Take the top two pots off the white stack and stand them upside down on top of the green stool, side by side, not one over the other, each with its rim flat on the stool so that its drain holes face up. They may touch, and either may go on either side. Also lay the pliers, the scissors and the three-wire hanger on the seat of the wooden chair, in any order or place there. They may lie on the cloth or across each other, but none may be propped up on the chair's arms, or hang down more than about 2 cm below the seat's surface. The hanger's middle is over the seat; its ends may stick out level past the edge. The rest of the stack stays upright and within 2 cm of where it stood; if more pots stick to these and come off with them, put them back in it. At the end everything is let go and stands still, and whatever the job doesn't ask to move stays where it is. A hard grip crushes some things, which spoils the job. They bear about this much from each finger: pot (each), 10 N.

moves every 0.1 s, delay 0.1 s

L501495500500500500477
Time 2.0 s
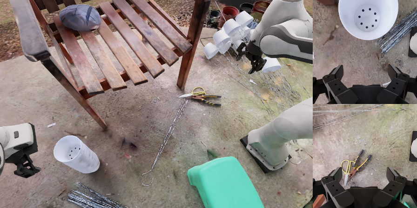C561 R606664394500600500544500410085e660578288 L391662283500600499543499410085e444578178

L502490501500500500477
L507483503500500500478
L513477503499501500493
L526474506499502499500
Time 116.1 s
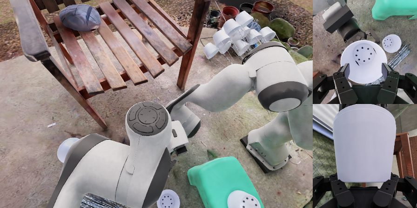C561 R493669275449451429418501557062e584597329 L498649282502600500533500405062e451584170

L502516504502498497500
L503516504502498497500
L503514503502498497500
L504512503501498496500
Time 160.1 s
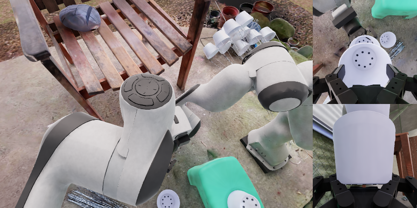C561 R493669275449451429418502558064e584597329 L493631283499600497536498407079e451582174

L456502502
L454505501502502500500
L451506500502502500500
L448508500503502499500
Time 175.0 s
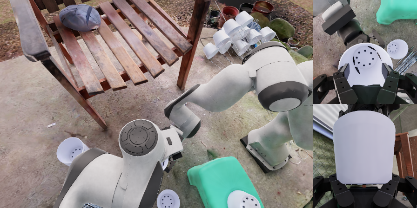C561 R493669275449451429418502558064e584597329 L498657283508599508535505406062e447585167

L500499500500500501516
L500499500500500501516
L500499500500500501516
hold
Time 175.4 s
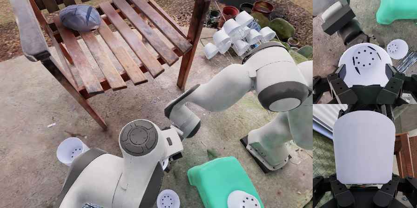C561 R493669275449451429418502557064e584597329 L498658282507599508534505406078e447585167

hold
hold
hold
hold
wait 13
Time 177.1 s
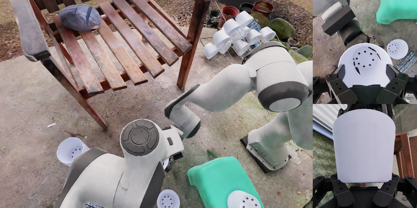C561 R493669275449451429418501557064e584597329 L498657283507599508534505406079e447585167

hold
hold
R500501500500500500521
R500500500500500500521
R500500500500500500520
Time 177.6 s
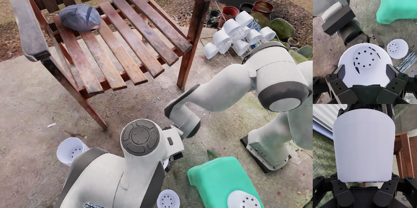C561 R493669275449451429418501558071e584597329 L498657283507599508534505406079e447585167

R500500499500500500507 L498502499
L498503499
L498503499
L498503499
L499503499
L499502499
L499502499
L499502499
hold
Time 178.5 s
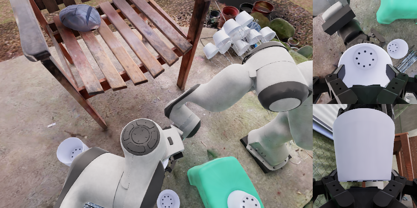C561 R493669275449451429418501558085e584597329 L498657283506599508535505406079e447585167

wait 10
L500497500
L500493500
L498485499
L497477498
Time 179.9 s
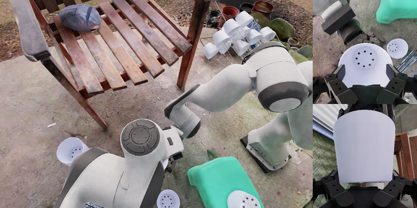C561 R493669274449451429418501557085e584597329 L498657282507599508534505406079e447585167

L492469497
L487463496
L475464498
L465467500
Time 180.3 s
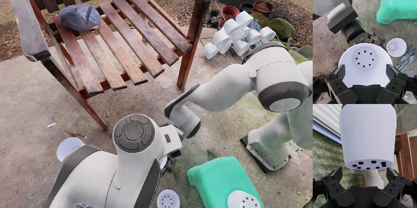C561 R493669274449451429418501557085e584597329 L495649283507599508535505407079e446585166

L472477500
L468484502
L463489503
L458492504
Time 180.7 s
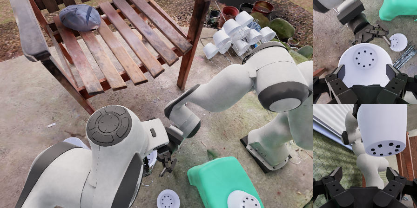C561 R493669274449451429418501557085e584597329 L486643284507599508536505407079e444586164

L452494505
L449496505
L447496505499502501500
L460497502
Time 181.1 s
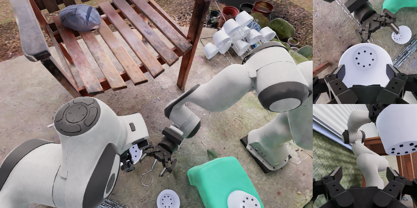C561 R493669274449451429418501557085e584597329 L472642287507599508536505407079e443585165

L460497501
L458497501498502502500
L452497502498502502500
L462497501
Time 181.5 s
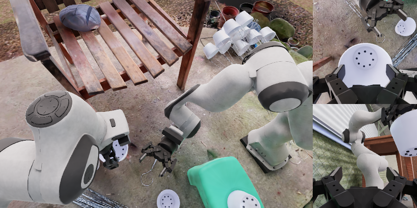C561 R493669274449451429418501558085e584597329 L461641288506600506535504407079e443585165

L461497501498502501500
L459497501497502502500
L453497502497502502500
L463498502497502501500
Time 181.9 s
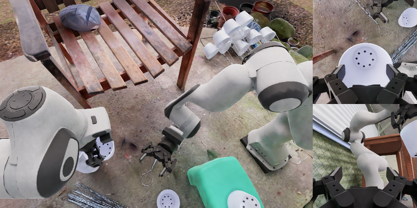C561 R493669275449451429418501558085e584597329 L449641289504600505535504407079e443584166

L462500503496502500500
L460502504496502501500
L455502506496502501500
L451505507496502501500
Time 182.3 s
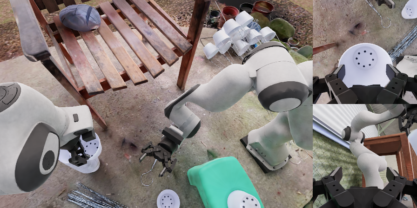C561 R493669275449451429418502558085e584597329 L438641290503600504535503407079e444583168

L450507508496502500500
L455507509497502500500
L459515510
L461521511
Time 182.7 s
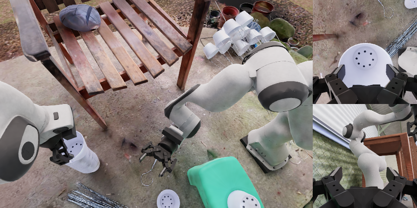C561 R493669275449451429418502558085e584597329 L425643291503600501536500407079e443581172

L468531509
L473539507
L482541504
L488537502
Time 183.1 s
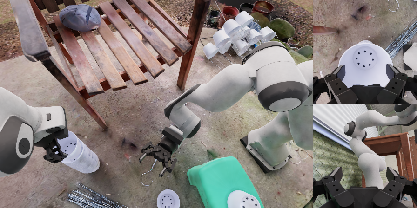C561 R493669275449451429418502558085e584597329 L417653293503600500535499406079e443579176

L492527501
L494521502
L495517502
L495516503
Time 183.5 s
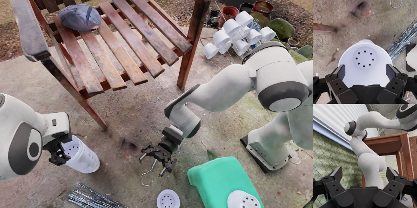C561 R493669275449451429418502558085e584597329 L416661292503600500535499407079e442578177

L496515503
L496513504
L497512504
L497511504
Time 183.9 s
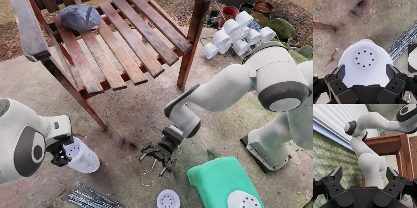C561 R493669275449451429418502558085e584597329 L416664292503600500535499407079e442578177

L498511504
L498509504
L498508504
L498506504
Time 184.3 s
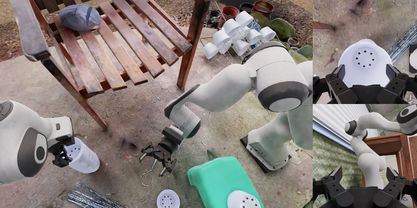C561 R493669275449451429418501558085e584597329 L416667292502600500535499406079e442578178

L499504504
L499503503
L499503503
L499503503
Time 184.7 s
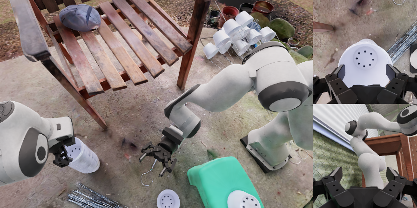C561 R493669275449451429418501558085e584597329 L416668293502600500535499406079e442577178

L498502503
L498501502
hold
hold
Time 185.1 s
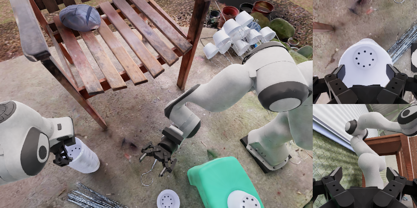C561 R493669275449451429418501558085e584597329 L415669293502600500533499406079e442577180

L502498501
L502498501
L502498501
L501498501
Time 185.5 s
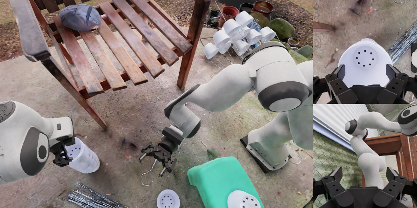C561 R493669275449451429418501558085e584597329 L415669293502600500534499406079e442577180

L501498501
L501498500
L501498500
hold
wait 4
